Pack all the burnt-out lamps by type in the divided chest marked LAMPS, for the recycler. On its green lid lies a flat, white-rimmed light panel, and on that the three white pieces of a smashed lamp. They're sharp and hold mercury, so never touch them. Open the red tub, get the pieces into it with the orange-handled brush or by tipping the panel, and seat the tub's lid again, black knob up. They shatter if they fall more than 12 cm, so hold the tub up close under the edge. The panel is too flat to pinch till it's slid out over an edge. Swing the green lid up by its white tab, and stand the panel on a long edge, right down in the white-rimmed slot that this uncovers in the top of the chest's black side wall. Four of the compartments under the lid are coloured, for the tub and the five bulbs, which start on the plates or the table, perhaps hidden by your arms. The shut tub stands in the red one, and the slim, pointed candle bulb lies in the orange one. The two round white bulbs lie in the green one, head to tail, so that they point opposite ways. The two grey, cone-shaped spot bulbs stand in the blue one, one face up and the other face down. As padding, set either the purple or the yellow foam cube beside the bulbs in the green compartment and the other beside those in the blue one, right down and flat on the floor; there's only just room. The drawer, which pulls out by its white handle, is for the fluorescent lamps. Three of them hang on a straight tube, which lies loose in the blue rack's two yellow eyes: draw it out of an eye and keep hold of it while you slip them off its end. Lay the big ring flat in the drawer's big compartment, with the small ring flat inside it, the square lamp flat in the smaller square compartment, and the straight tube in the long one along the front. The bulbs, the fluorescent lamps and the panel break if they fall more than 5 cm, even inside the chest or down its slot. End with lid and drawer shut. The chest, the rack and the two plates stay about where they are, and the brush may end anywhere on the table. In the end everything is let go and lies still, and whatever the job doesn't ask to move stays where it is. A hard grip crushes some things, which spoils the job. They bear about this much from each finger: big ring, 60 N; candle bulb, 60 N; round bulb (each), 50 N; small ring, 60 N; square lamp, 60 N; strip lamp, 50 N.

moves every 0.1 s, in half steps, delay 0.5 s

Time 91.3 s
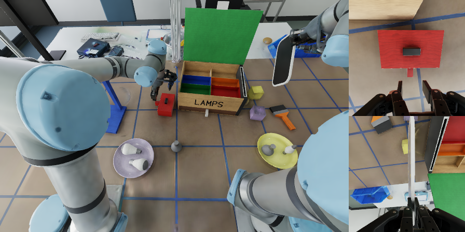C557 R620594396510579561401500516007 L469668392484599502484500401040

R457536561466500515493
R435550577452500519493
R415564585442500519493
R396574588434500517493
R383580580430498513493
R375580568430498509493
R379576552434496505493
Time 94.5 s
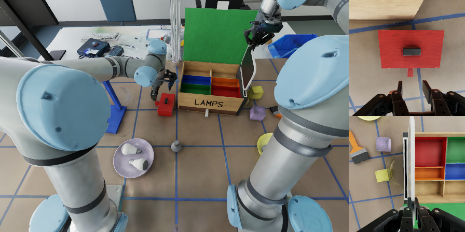C557 R590615417499600502401498516007 L469668392484599502484500401040

R506508500
R506508500
R506508500
R506508500
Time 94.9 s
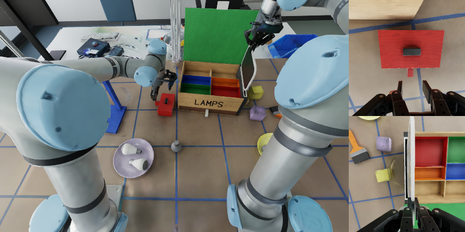C557 R591616417499600502401498516007 L469668392484599502484500401040

R506508500
R506508500
R506508500
R506508500
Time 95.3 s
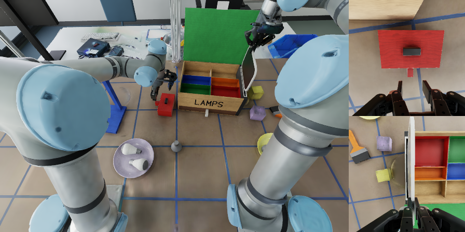C557 R592616417499600502401498516007 L469668392484599502484500401040

R504508500
R504508498
R502510498
R502510498
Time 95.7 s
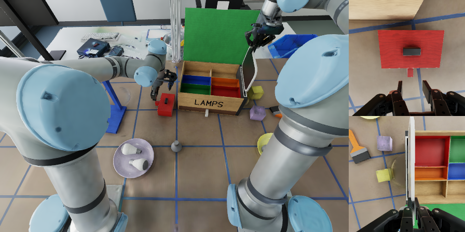C557 R592617417499600502401498516007 L469668392484599502484500401040

R500510500
R500508500
R500508500
R500508500
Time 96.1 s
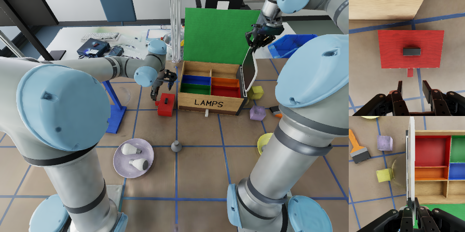C557 R593618417499600502401498516007 L469668392484599502484500401040

R500510500
R500510500
R500510500
R500510500
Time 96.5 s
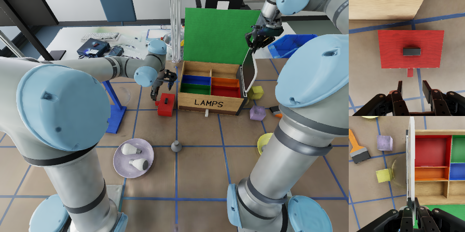C557 R593619417499600502401498516007 L469668392484599502484500401040

R500510498
R500510498
R500510498
R500508500
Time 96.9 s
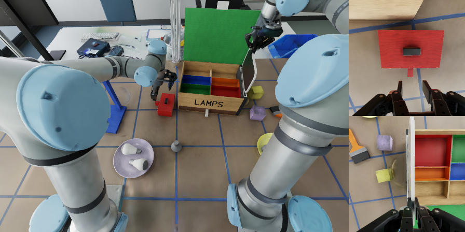C557 R593620417499600502401498516007 L469668392484599502484500401040

R500508500
R500508500
R500510500
R500510500
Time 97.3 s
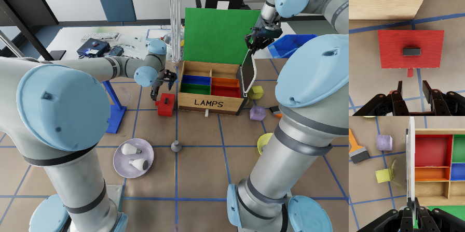C557 R593621417499600502401498516007 L469668392484599502484500401040

R500508500
R500506500
R500504498
hold
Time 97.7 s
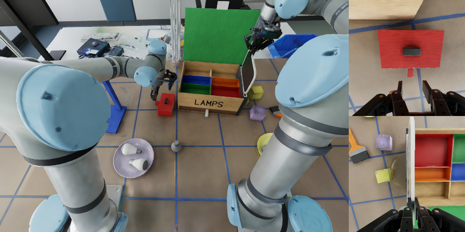C557 R593621417499600502401498516007 L469668392484599502484500401040

hold
hold
hold
hold
